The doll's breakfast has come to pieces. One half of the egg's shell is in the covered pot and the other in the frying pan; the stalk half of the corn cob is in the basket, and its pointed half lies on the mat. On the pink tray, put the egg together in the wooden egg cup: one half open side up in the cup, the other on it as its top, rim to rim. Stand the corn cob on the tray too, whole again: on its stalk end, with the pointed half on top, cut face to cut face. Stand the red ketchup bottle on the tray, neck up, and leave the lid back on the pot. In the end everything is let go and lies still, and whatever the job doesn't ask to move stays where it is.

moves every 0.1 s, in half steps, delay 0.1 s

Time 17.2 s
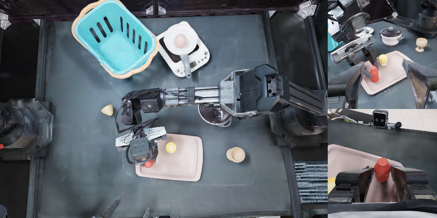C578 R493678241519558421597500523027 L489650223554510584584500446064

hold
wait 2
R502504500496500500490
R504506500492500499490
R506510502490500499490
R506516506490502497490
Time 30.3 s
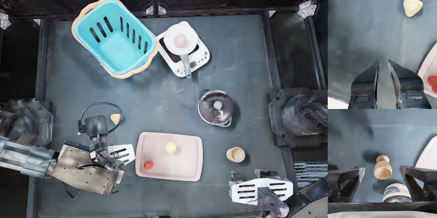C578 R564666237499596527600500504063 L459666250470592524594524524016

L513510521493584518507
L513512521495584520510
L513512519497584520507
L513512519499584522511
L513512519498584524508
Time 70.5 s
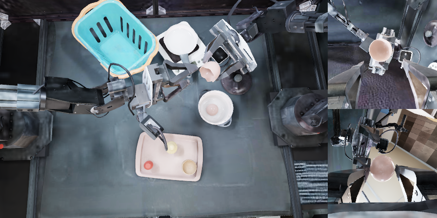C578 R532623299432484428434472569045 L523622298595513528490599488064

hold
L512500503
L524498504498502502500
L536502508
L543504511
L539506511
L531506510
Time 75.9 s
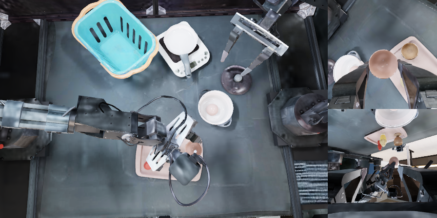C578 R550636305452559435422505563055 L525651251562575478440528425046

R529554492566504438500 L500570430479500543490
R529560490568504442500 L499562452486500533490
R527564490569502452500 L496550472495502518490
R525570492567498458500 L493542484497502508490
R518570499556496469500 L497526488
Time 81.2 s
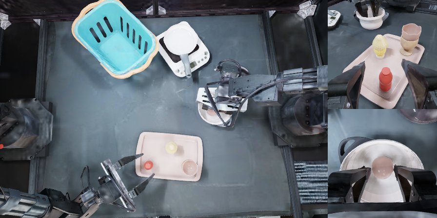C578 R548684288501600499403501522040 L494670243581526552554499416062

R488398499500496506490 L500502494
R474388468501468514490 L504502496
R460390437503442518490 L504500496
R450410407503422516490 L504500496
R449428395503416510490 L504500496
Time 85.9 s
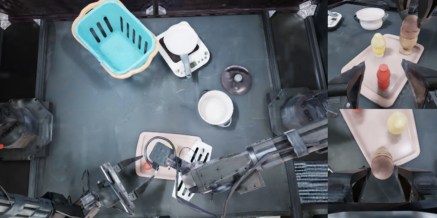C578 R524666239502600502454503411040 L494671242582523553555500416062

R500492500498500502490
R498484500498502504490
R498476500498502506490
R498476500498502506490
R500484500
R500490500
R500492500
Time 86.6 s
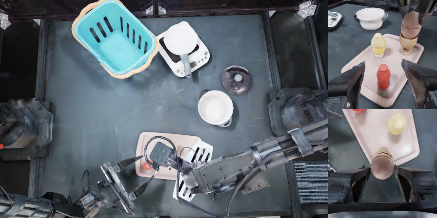C578 R524663239500600501454501411040 L494671242582523553555500416062

R500492500
R500492500
R500494500
hold
hold
hold
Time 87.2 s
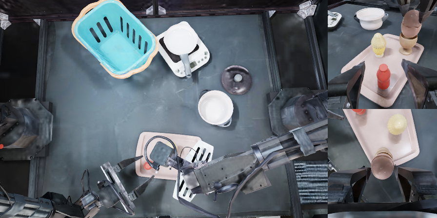C578 R524662239499600501454501411040 L494671242582523553555500416062

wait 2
R502512502
R502524502500500498490
R500528500
R500528500
R500520500
R502512502
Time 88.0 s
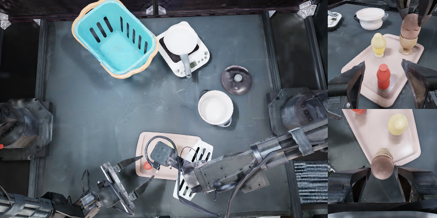C578 R524665239499600501454500411040 L494671242582523553555500416062

R502510502500500498517
R502510502500500498517
R500510500500500498513
R498508500
R500508500
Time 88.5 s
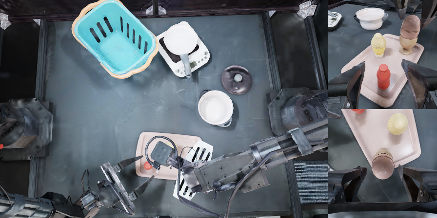C578 R524665239499600501454500411056 L494671242582523553555500416062

R500508500
R500506502
R498486500500500502500
R494466498
R503440508497498508500
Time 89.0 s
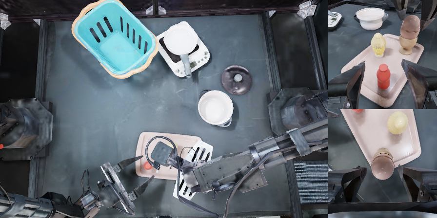C578 R525666239500600501453501412056 L494671242582523553555500416062

R509418517495494514500
R537408548495490522500
R565418576494488524500
R584438602496490526500
R593458612498492524500
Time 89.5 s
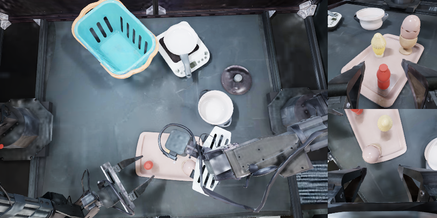C578 R532650248489599498460493409056 L494671242582523553555500416062

R599482616503498522495
R601498615505502522495
R601512615506508524500
R599522614508512525500
R597534616511522523500
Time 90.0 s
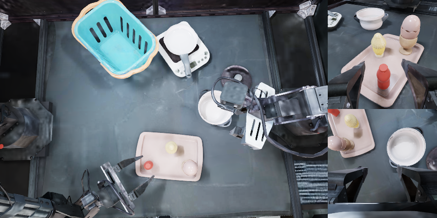C578 R554646273470595500462488408052 L494671242582523553555500416062

R595542616513528521500
R591556612515536513500
R587566608516542505500
R574578591507538486500
R563584580500534472500
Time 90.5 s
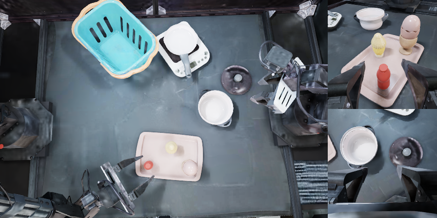C578 R574655298461590518443492418052 L494671242582523553555500416062

R538574557492522467500
R520564537488512469500
R507552516491502479500
R501542508495500488500
R500526504496498494500
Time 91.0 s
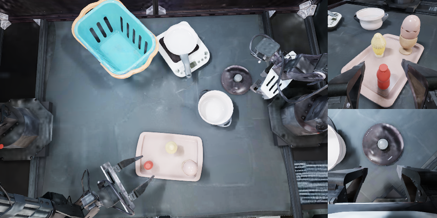C578 R580668308479596519432500427052 L494671242582523553555500416062

R502518500
R504512498
R504510498
R504510498
R502508498
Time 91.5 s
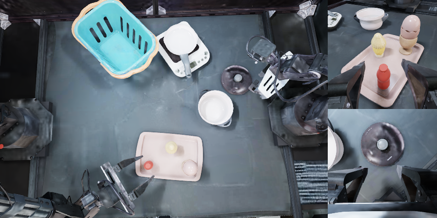C578 R580670309481596519433501426052 L494671242582523553555500416062

R502506498
hold
hold
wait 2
R489498509502500502500
R477494521
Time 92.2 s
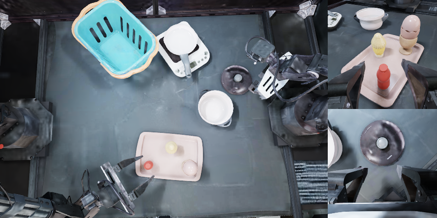C578 R581671308482597518432501426052 L494671242582523553555500416062

R464496532504502504500
R451496543506502506500
R455500539504500504500
R464504532
R479512521502500502500
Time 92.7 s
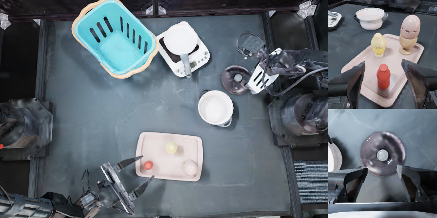C578 R575674313482597518432501427052 L494671242582523553555500416062

R485518515500500500500
R487524513
R487528513
R487526511
R491524509
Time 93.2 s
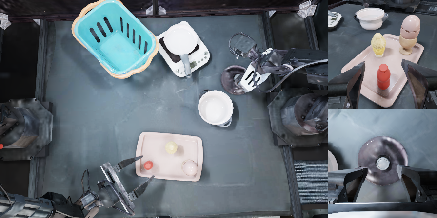C578 R572679316482597517432501427052 L494671242582523553555500416062

R496518508
R498514506
R500506504
hold
R500498502502500502495
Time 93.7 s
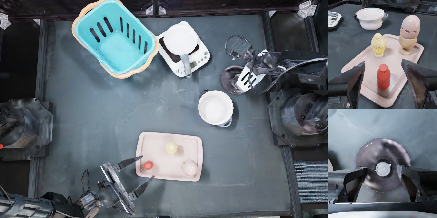C578 R571683317482597517432501427052 L494671242582523553555500416062

R500498502502500502495
R500496502
hold
R500496502
hold
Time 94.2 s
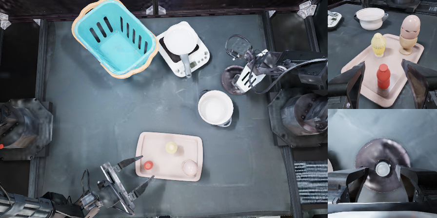C578 R571683317482597518432501427048 L494671242582523553555500416062

R500500500500500500468
R500500500500500500468
R500500500500500500479
R500500500500500500490
R500500500500500500490
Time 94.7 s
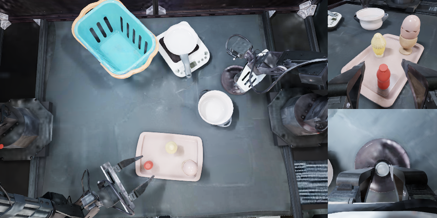C578 R571683317482597518432501427026 L494671242582523553555500416062

R498500500500500500490
R496482504
R492464505502500502490
R490434501509498513490
R488412497515496521490
R475384484522490535490
R468368468525482544490
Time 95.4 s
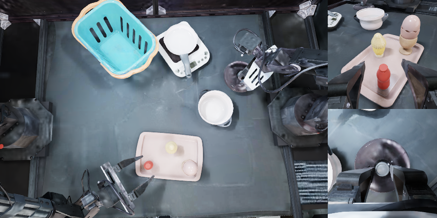C578 R571672317474594523433500426026 L494671242582523553555500416062

R444368440520468537490
R427378417510458525490
R406420398498450498490
R399460389489448477490
R414516404490458463490
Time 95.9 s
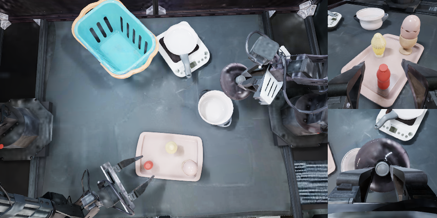C578 R558650301454587519455496411025 L494671242582523553555500416062

R431548425493468459490
R451554455496482470490
R465550476497490480490
R481540491499496490490
R488534495
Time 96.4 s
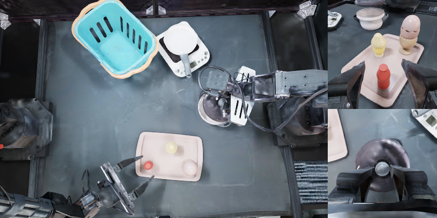C578 R549661288475597508472501404025 L494671242582523553555500416062

R490524495
R494520498
R496512498
R496506498
R498502498
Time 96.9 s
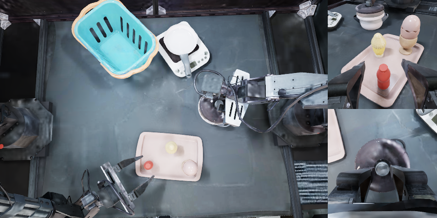C578 R548665288475597508473501404025 L494671242582523553555500416062

hold
hold
hold
hold
R496498498
R498500498
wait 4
R500504498
R498508498
R498512498
R502514500
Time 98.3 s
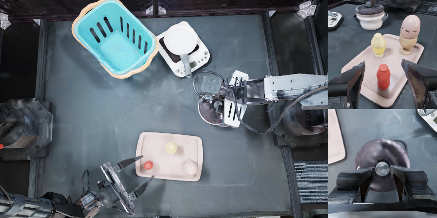C578 R547666288475596507473500404025 L494671242582523553555500416062

R504510500
R504506500
R504504502500500498517
R504504502500500498517
R504504502500500498513
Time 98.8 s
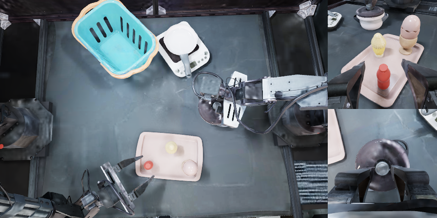C578 R547667288475597507473500404034 L494671242582523553555500416062

R504502502
hold
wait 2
R498480500500500502510
R498460500500500504510
R500424498501500508516
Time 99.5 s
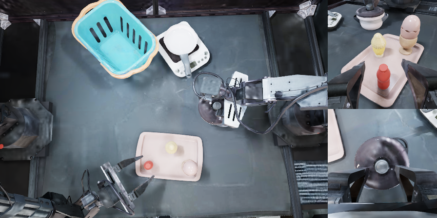C578 R548667288477597507473501404047 L494671242582523553555500416062

R502392498501502510511
R506384496500502506510
R508388495500500502505
R506420494
R504446494500498500500
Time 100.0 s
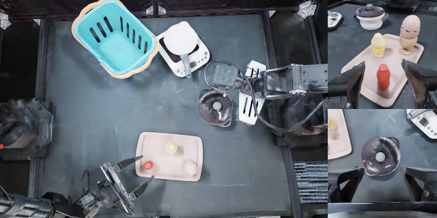C578 R552649288476597508472501404063 L494671242582523553555500416062

R498470494
R492480494
R488484495
R488484495
R488486495
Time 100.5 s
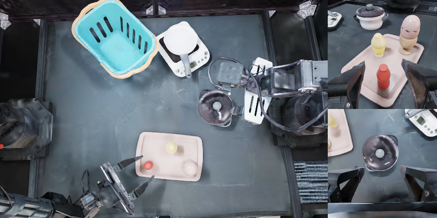C578 R553645287477597508472502404064 L494671242582523553555500416062

R492490497
R496494498
R498496500
hold
hold
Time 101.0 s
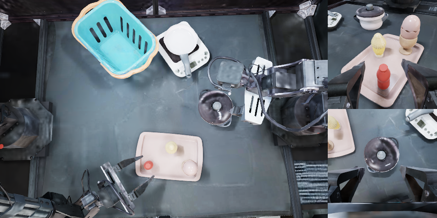C578 R552643287476597508473501404064 L494671242581524553555500416062

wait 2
L492490499
L484480497
L471456488
L459436479
L457430475
L459434477
L469452482
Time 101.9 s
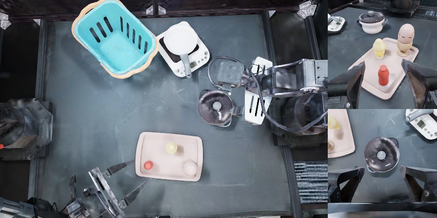C578 R552643287476597508473501404064 L488662238582524553554500416062

L479468487
L488482493
L496488498
L500492498
L500492498
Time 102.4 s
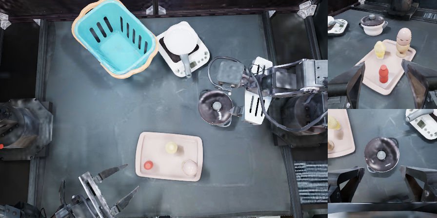C578 R552643287476597508473501404064 L485657236581524553555500416062

L500492498
L500492498
L500494498
L500496498
hold
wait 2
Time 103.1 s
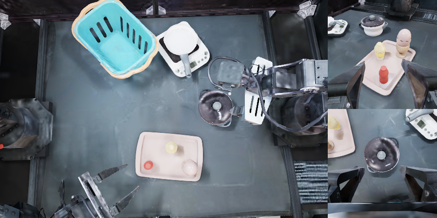C578 R552643287476597508473501404064 L485656236581524553555500416062

hold
hold
hold
hold
hold
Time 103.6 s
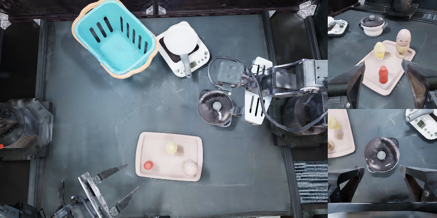C578 R552643287476597508473501404064 L485656236581524553555500416062

hold
hold
hold
hold
hold
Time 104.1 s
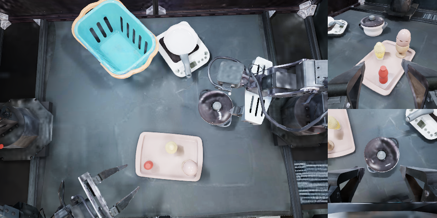C578 R552643287476597508473501404064 L485656236581524553555500416062

done
